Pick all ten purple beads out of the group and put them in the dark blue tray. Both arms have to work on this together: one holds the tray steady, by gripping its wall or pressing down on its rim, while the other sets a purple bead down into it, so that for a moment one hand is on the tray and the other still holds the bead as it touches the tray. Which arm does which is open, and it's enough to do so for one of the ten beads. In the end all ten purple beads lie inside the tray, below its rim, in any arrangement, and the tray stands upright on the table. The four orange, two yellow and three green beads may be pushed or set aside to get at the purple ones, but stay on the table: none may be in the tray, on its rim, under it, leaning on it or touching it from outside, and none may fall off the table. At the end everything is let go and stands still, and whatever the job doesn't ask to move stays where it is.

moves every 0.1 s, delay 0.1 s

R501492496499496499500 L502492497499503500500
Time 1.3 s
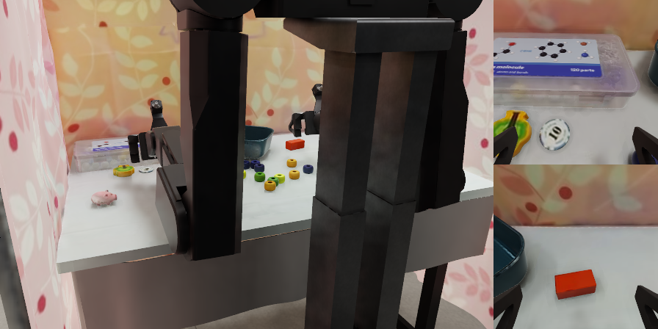C520 R537576550463537585592503538099e595574444 L435580505465540585592500538099e470574389

R502487491497493499500 L505483495498506500500
R506472487498490498500 L509469492499510500500
R507466483498486497500 L513463489499513501500
R506463477499485496500 L519463485498514502500
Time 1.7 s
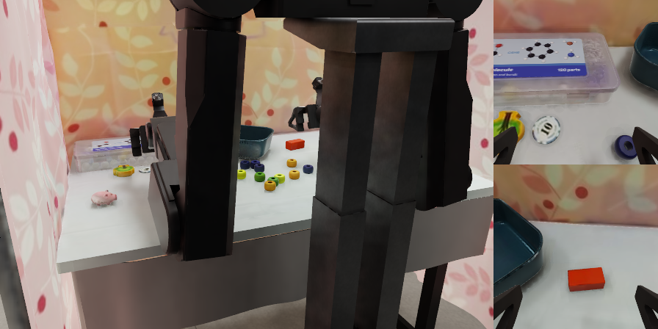C520 R536568544450543576585505553099e601572446 L440572502478545587597498526099e466573387

R507466474499485495500 L526467483497515501500
R504472471499485496500 L531471485497514502500
R505478472499487495500 L532475487498513502500
R504486477498490496500 L530481491499511501500
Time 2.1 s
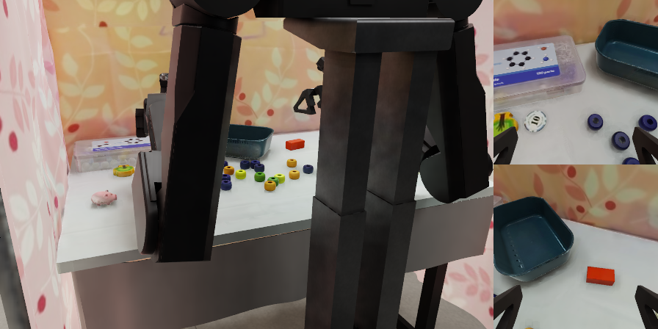C520 R536556534438548562572502570099e612568451 L451562496494551586600498508099e461571384

R502486476498490496500 L529485490498511502500
R502486472498489495500 L534485489497512501500
R502485475499489496500 L531485489498511501500
R501488476499490497500 L529486491500510501500
